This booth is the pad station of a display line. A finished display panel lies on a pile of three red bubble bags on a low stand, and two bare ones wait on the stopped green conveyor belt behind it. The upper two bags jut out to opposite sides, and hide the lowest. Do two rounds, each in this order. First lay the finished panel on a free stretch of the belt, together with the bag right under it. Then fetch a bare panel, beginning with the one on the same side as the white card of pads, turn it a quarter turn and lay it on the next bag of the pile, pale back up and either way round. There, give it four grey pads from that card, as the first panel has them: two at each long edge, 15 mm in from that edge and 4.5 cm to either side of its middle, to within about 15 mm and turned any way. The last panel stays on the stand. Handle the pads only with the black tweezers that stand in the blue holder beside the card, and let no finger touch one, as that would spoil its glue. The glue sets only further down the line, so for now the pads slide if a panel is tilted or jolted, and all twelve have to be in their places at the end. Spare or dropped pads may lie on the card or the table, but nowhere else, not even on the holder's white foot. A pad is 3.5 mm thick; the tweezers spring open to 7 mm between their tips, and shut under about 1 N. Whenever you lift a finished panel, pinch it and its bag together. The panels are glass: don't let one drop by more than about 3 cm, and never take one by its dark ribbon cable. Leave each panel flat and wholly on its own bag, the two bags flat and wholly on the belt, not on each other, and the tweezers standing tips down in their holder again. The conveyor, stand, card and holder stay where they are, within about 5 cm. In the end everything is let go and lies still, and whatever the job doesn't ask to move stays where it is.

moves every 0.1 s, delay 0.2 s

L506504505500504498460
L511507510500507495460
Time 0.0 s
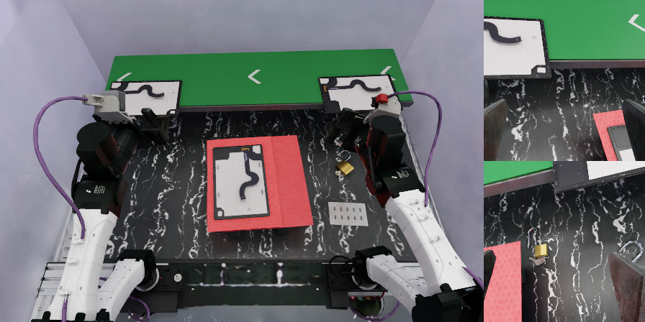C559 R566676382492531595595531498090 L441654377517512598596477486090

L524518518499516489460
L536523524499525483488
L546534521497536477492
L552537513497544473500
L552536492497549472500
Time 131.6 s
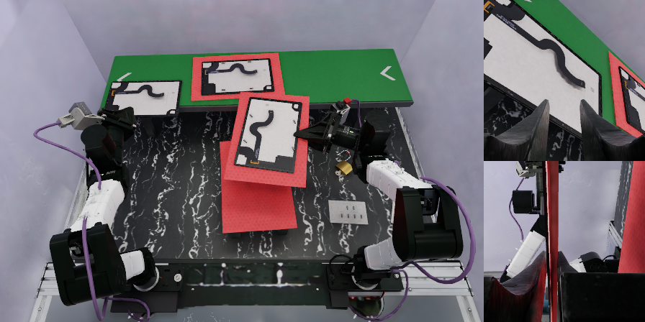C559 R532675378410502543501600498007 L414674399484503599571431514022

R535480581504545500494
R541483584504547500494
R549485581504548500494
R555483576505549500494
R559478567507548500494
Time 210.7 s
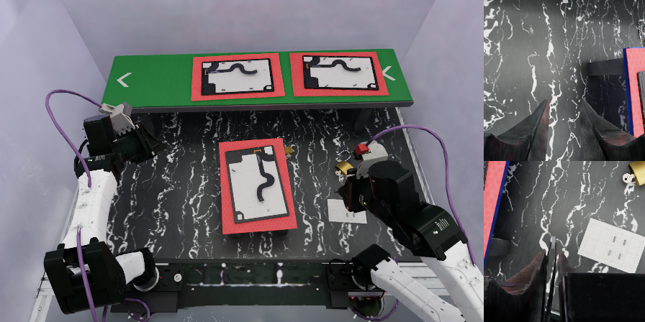C559 R559684339471559576595511528008 L438690380536555575584446499022

R420489511506475499493
R413483515509474502493
R408477515510470505493
R403473512511467507493
R401473510510465507493
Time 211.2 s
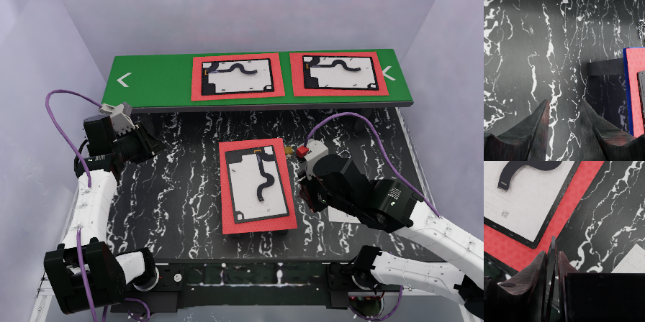C559 R534685337454566559581504558008 L438690380536555575584446499022

R413481507508468506493
R424487506506472504493
R446498505504480502493
R462504503502486501493
R473507502501490500493
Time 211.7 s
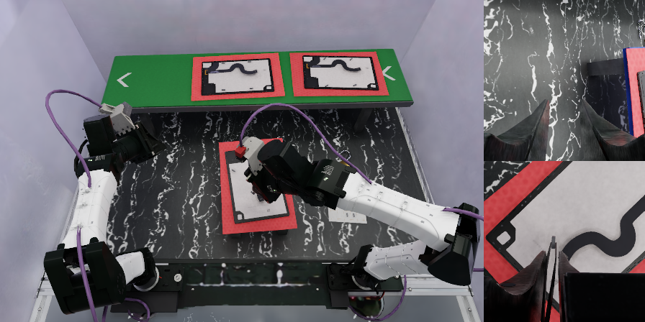C559 R503690342440570540556501583008 L438690380536555575584446499022

R476507503500493500493
R478506503500494500493
R479504504500495501493
R481493503502495503493
R483491502502495504493
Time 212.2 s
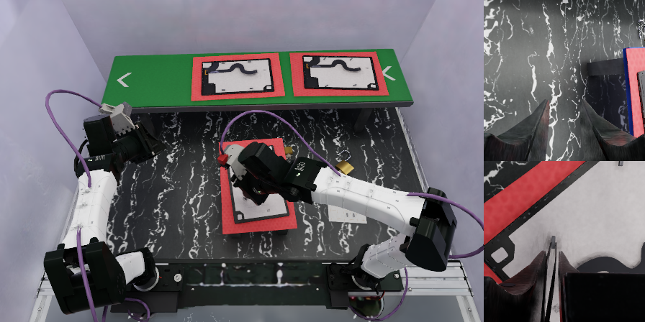C559 R498700343445577533551500586008 L438690380536555575584446499022

R483491501502496504493
R484491501502496504493
R484491501502496504493
R484491501502496505493
R486491501502496504493
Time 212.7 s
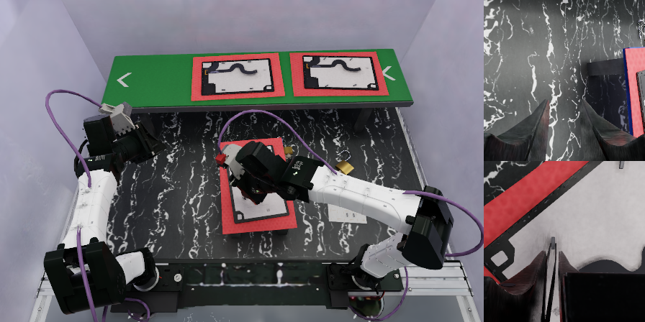C559 R497700343445577533551500586008 L438690380536555575584446499022

R490491500502497504493
R494492500502498503493
R497493500502499503493
R500494501
R502495500
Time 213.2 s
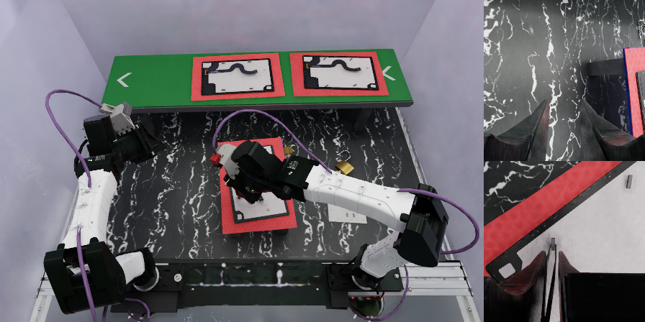C559 R493699343442575531548500588008 L438690380536555575584446499022

R503496500
R503497500
R503497500
R503497499
R502498500
R502500500
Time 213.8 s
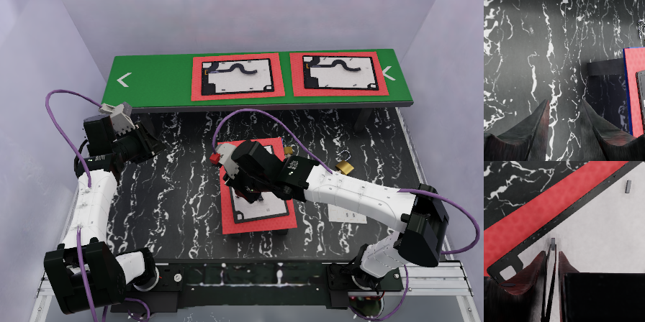C559 R493698344441574532547500588008 L438690380536555575584446499022

R502503500
R501503499
R501503499
R501503500
R501503499
R501503499
R501503500
R501506500499500498493
R500509500498500497493
R500511500498500497493
R500513500498500496493
R500514500498500496493
R500515500497500496493
R500513500498500496493
R500512500498500496493
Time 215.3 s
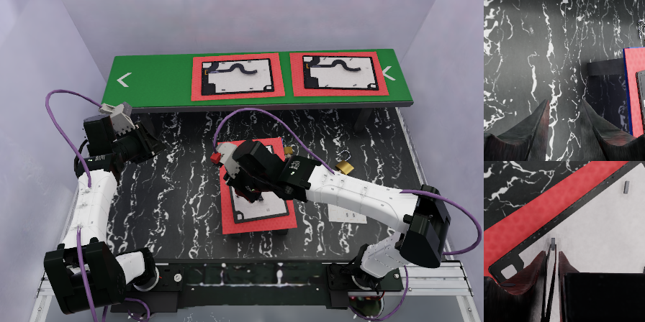C559 R493698344440573532547500588008 L438690380536555575584446499022

R500511500498500496493
R500510500498500497493
R500509500498500497493
R500507500
R501504500
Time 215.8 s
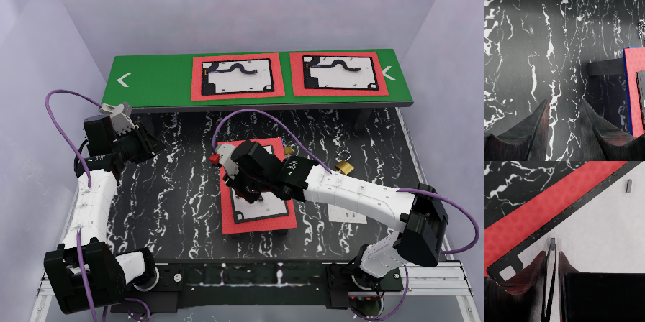C559 R493700344442575532547500588008 L438690380536555575584446499022

R501504500
R501504500
R501504500
R501503500
R501503500
R501503500
R501503500
R501503500
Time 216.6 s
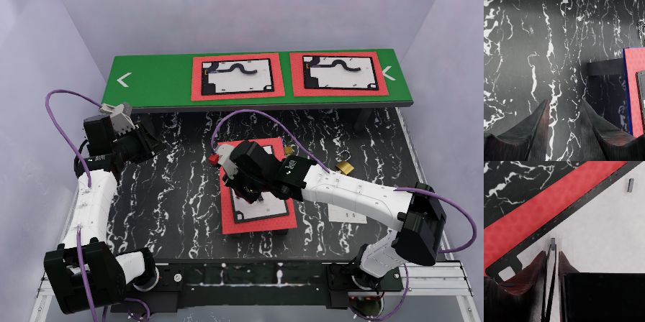C559 R493700344442575531547500588008 L438690380536555575584446499022

R501503500
R501503500
R503504499500500498517
R505504498500499497517
R505504498500499497515
R505501497
R505501497
R504501497
R504501497
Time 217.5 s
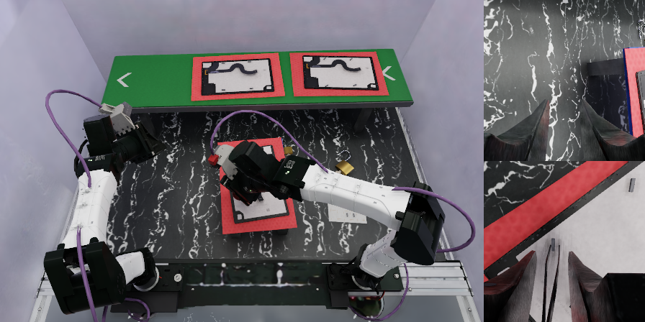C559 R493701344443576531547500588024 L438690380536555575584446499022

R504501497
R504501497
R504501497
R504501497
R504501497
R503501497
R502501498
hold
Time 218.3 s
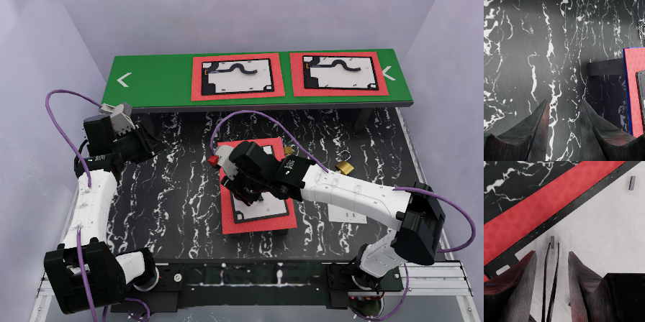C559 R493701343443577530546499589024 L438690380536555575584446499022

hold
R500500499499501501486
R500500500499501501486
R500500500499501501489
R498500498
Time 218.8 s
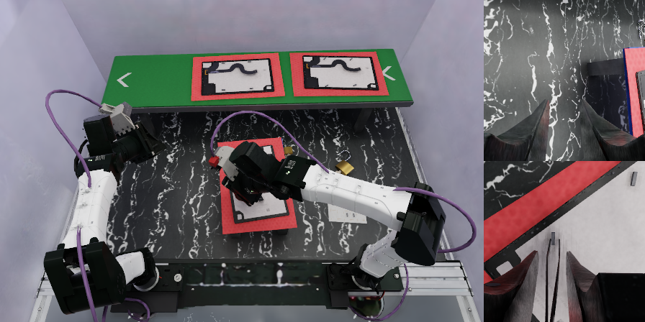C559 R494701343444577531546498589016 L438690380536555575584446499022

R498500498
R498500498
R498500498
R499500498
R499500498
R498500498
R498500498
R498500498
R499500498
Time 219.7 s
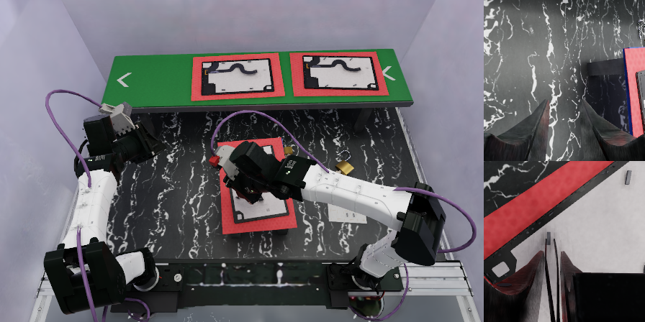C559 R494701344445577532547498588011 L438690380536555575584446499022

R499500498
R498500498
R498500498
R499500498500499500511
R499500498500499500511
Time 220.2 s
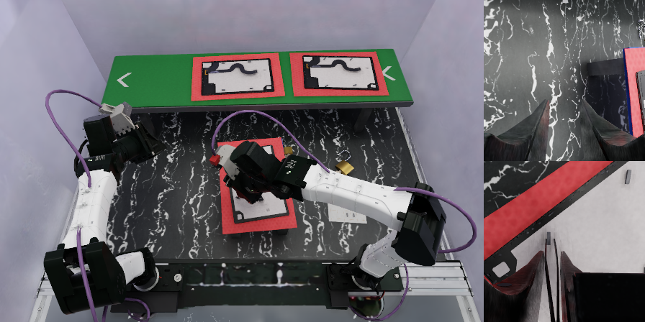C559 R494701344445577531548498588011 L438690380536555575584446499022

R499500499501499500509
R502500505504501498500
R503500506505501498500
R503500506504501498500
R503500506504501498500
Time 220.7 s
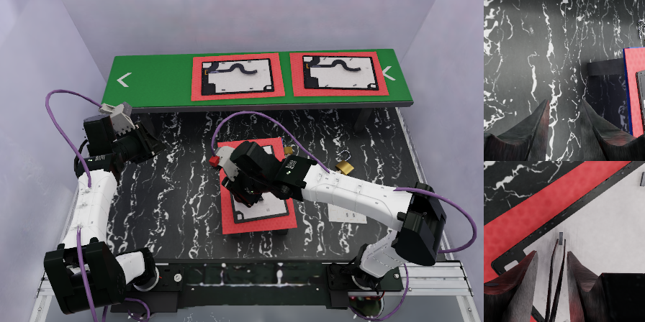C559 R493701342442577527545503589022 L438690380536555575584446499022

R503500506504501498500
R502500505503501498500
R502500504
R501500503
R501500502
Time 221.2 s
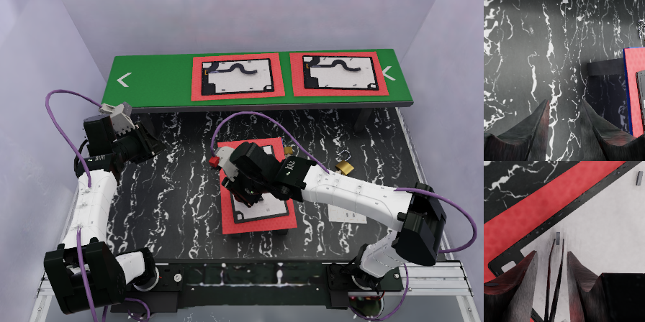C559 R494701342443577529546501589022 L438690380536555575584446499022

hold
hold
R500500501499500501487
R500500500499501501487
R500500500499501501491
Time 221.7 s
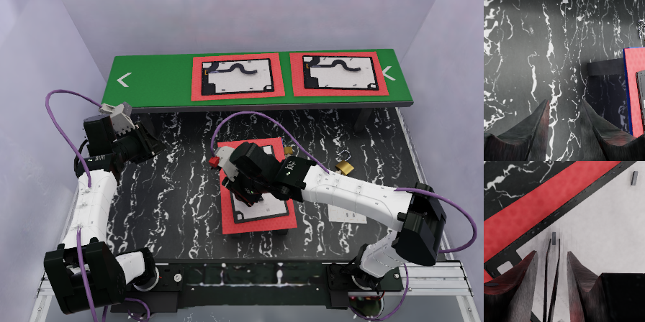C559 R494701343444577530546499589020 L438690380536555575584446499022

R498500498
R498500498
R498500498
R498500498
R498500498
R498500498
R498500498
R499500498
R498500498
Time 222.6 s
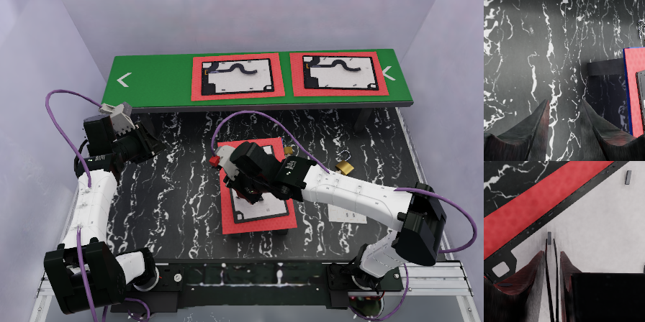C559 R494701344445577532547498588010 L438690380536555575584446499022

R498500498
R498500498
R498500498
R498500498500499500513
R499500498500498500513
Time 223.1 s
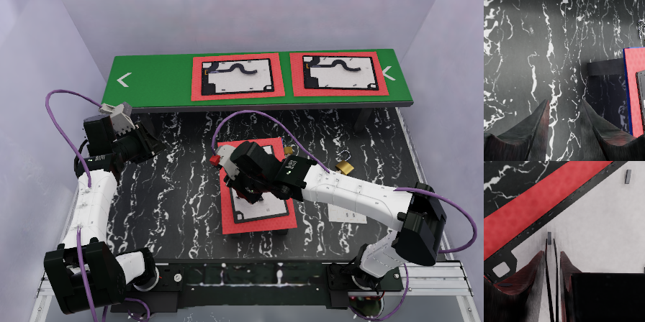C559 R494701344445577532548498588010 L438690380536555575584446499022

R499500499501499500510
R502500503503500498500
R503500505504501498500
R504500505504501497500
R504500505503501498500
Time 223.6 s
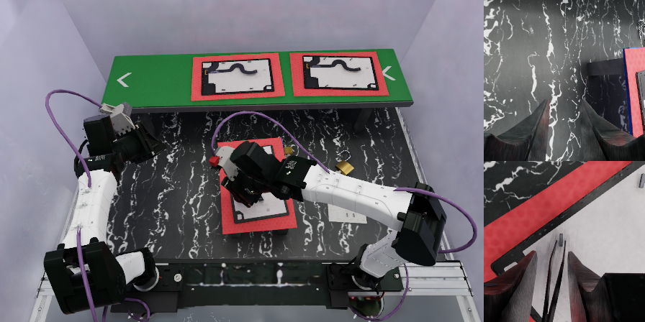C559 R493701342442576528546503589023 L438690380536555575584446499022

R504500505503501498500
R503500504502501498500
R503500503
R502500502
hold
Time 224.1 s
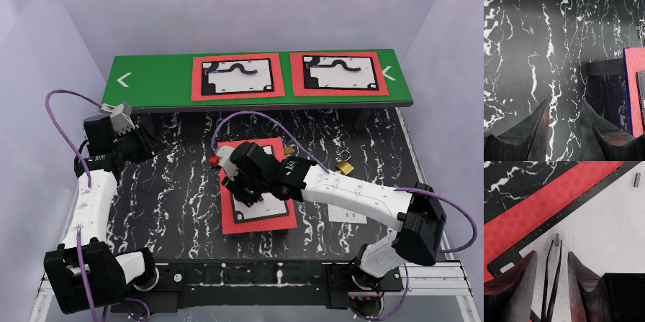C559 R493701343443577530547500588023 L438690380536555575584446499022

hold
R501500499499500500486
R500500499499500500486
R500500499499500500490
R499500497
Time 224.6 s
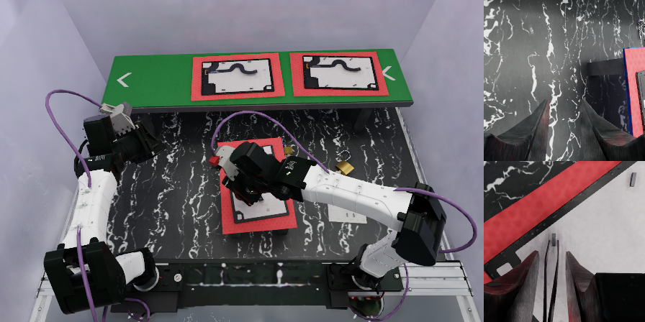C559 R494701343444577531547498588015 L438690380536555575584446499022

R499500497
R499500497
R499500497
R499500497
R499500497
R499500497
R499500498
R499500498
R499500498
R499500498
R499500498
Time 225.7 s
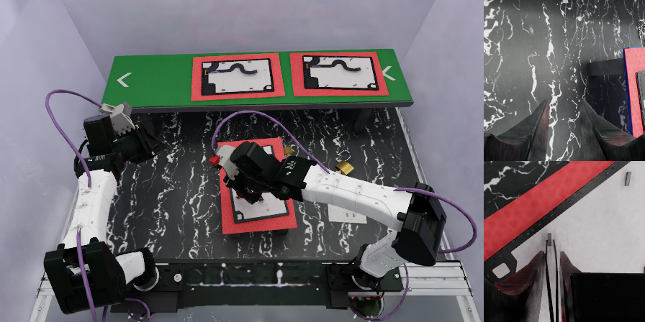C559 R494701344444577532547498588010 L438690380536555575584446499022

R499500498
R499495498499500502500
R500491497500500503500
R502481497502500505500
R504472496504500508500
R510454495507501513500
R514436498511503518500
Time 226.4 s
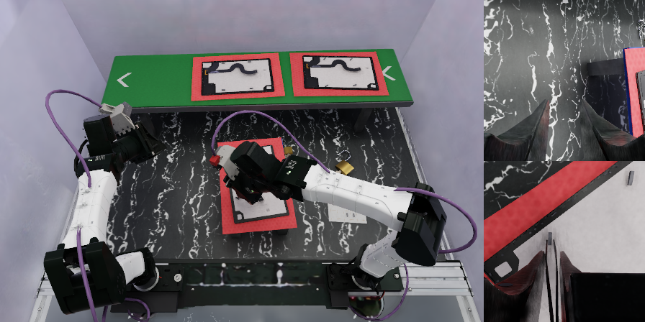C559 R494701343444577530547500589010 L438690380536555575584446499022

R535438506514514518500
R555448511513523516500
R576469516511532511500
R586480522509538507500
R590485526509542505500
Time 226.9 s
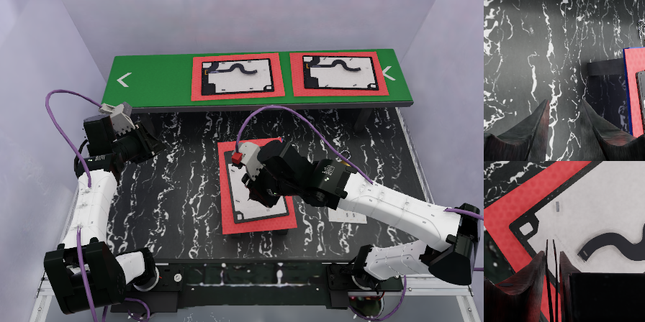C559 R505687336435569533549505587010 L438690380536555575584446499022

R591486525508543504500
R593490525508543503500
R594494523507543503500
R589512525507540501500
R582527525506537499500
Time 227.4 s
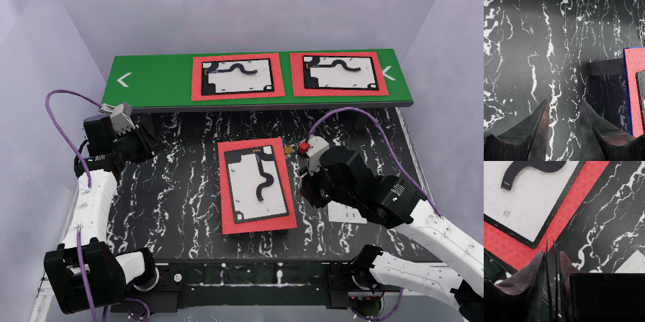C559 R534685338449566555578507563010 L438690380536555575584446499022

R567546526505530496500
R555553528506524495500
R546555533508519493500
R544550539512517493500
R539540541512515493500
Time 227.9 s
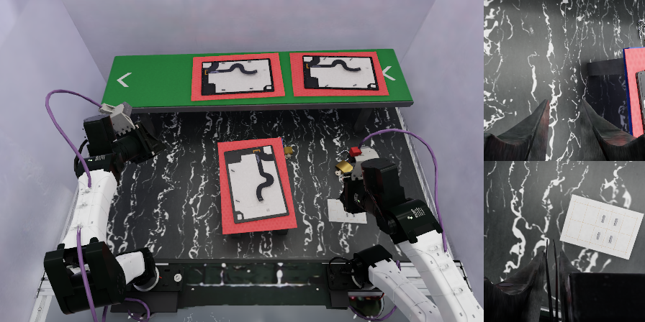C559 R566705341482573566598509517010 L438690380536555575584446499022

R535533540511512492500
R524522534507507492500
R518516529504504492500
R514506525505502492500
R513500524507502492500
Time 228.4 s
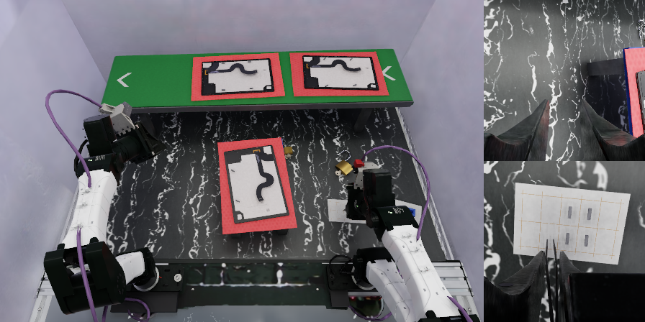C559 R576728344494581559600507501010 L438690380536555575584446499022

R513495522510502492500
R513491522512502493500
R513489522512502493500
R513489521512502493500
R514489520512502493500
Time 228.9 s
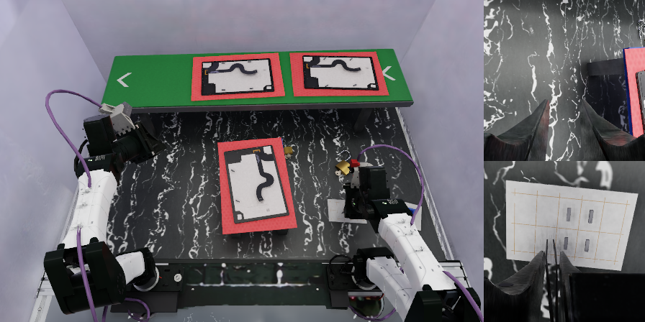C559 R576733344494585553600506501010 L438690380536555575584446499022

R514489520512503493500
R512490519511502493500
R510490517510502494500
R508492513508502495500
R505494509505502497500
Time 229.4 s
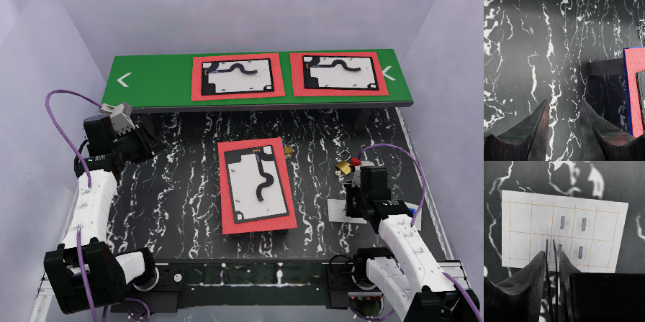C559 R577732347496582557600503502010 L438690380536555575584446499022

R502497505503501499500
R500499502
hold
R498501499
R498502498
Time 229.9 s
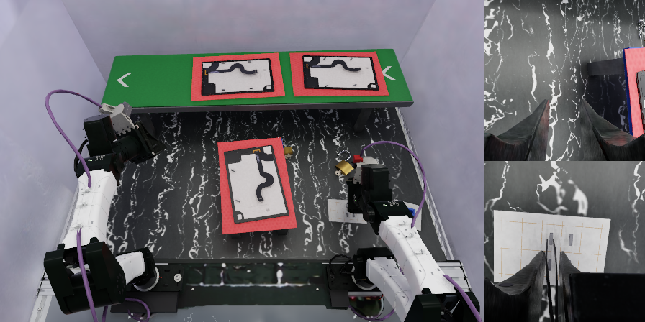C559 R579730350500578562600499500010 L438690380536555575584446499022

R499502498
R499502498
R499502498
R499501499
R499501499
R499501499
R500503499498500501500
R501505499497501501500
R501504500
R501502500
hold
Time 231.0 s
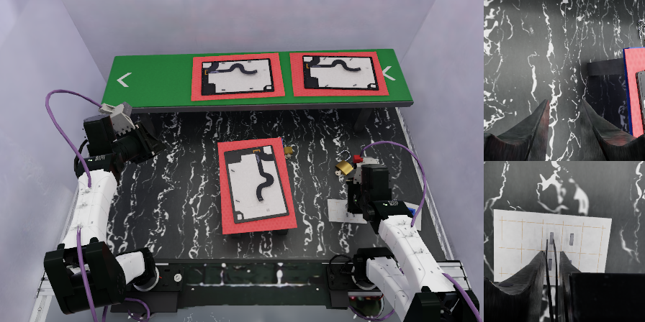C559 R579731350500579561600500500010 L438690380536555575584446499022

R501498502
R501497502
R500497502
R500497502
R500497502
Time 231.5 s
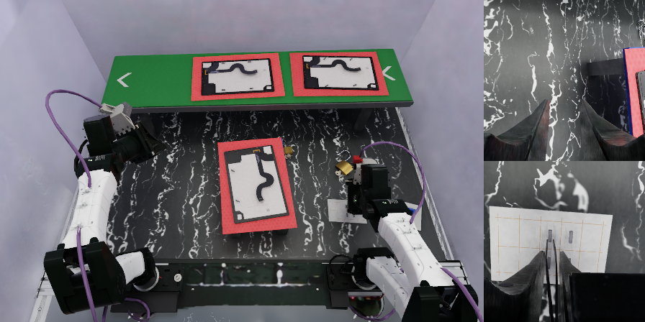C559 R580732349500581559600500499010 L438690380536555575584446499022

R500497502
R500497502
R500498502
R500498502
R500498502
R500496501502500500500
R500494501
R500495501
R500498500
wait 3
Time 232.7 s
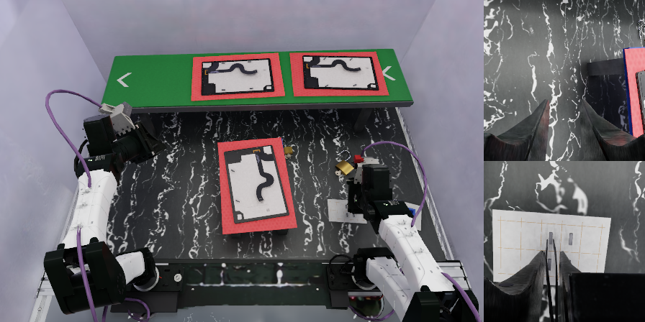C559 R580730350500579561600500499010 L438690380536555575584446499022

hold
R500503500498500499500
R500506500497500499500
R500506500497500499500
R500505502498501499500
R501505503498501499500
R501503504
R501501504
R501499504
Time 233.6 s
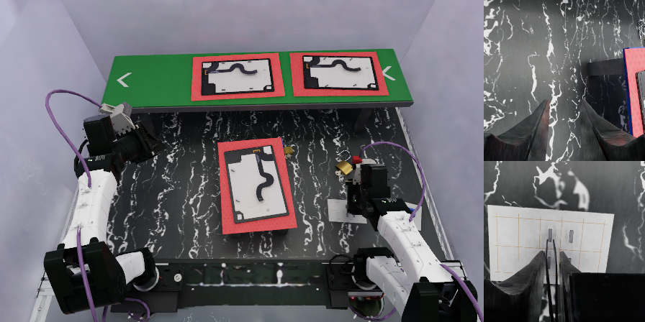C559 R580733349500582557600500499010 L438690380536555575584446499022

R501499503
R501499503
R501499503
R501499503
R501499502
hold
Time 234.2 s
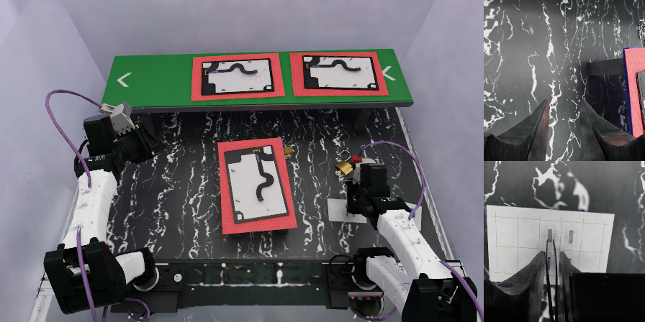C559 R580733350500582557600500499010 L438690380536555575584446499022

hold
hold
hold
hold
hold
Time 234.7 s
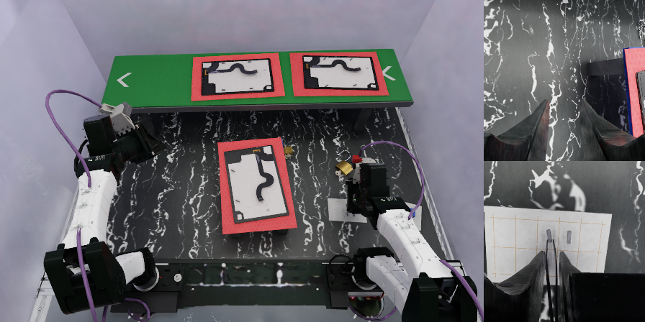C559 R580733350502582557600499498010 L438690380536555575584446499022

R499494500503499501500
R499489499505499501500
R500490501505500501500
R500495501
R500502499
R500503498
R500502498
hold
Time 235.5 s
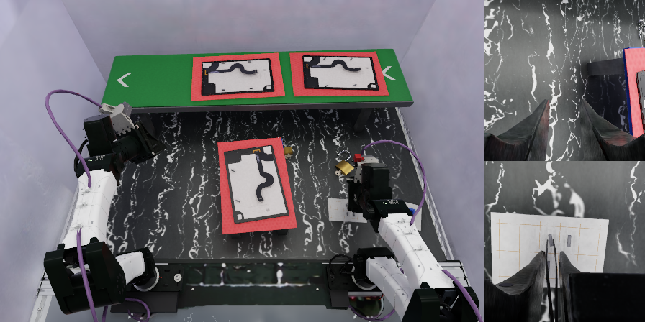C559 R580731351502579561600499498010 L438690380536555575584446499022

hold
R500497500502500501500
R500493501504500501500
R500489502506500501500
R500488503507500501500
R500491502505500501500
R499494501503500501500
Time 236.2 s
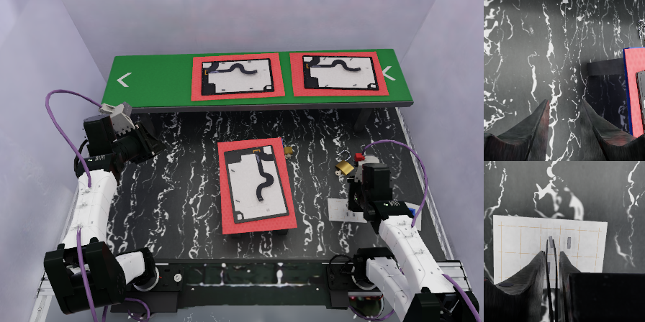C559 R580728352501576565600499498010 L438690380536555575584446499022

R499497500
hold
hold
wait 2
R502493499501500500491
R503489498500500500491
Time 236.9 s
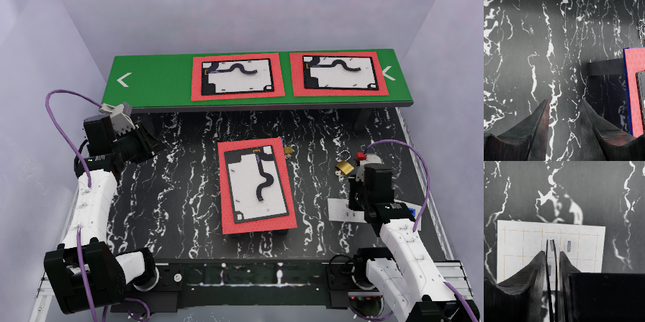C559 R580727353501574567600500498010 L438690380536555575584446499022

R519486494501503498495
R535488490502506497495
R555494483502510494495
R565498479502510492495
R568501478501508491495
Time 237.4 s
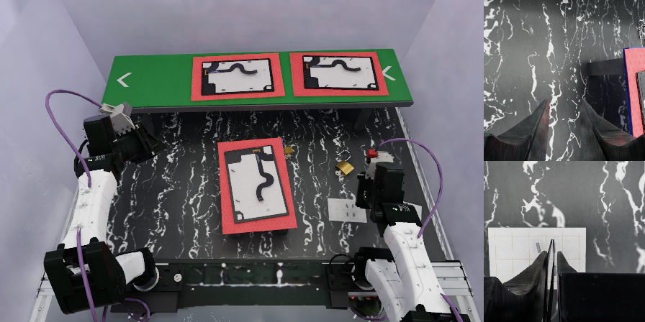C559 R587721352508570571599500489006 L438690380536555575584446499022

R568504479501506491495
R554512483499501495495
R543518489498498499495
R521525497496493504495
R505528502495491507495
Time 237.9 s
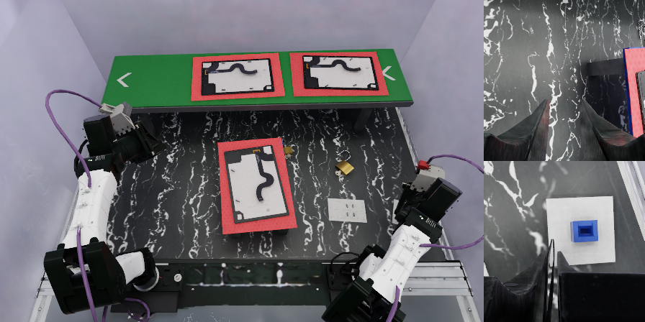C559 R615719343531566568593494464006 L438690380536555575584446499022

R496522505496491506495
R495516504497493504495
R497508503499494501495
R497506503500495500495
R497504503500495500495
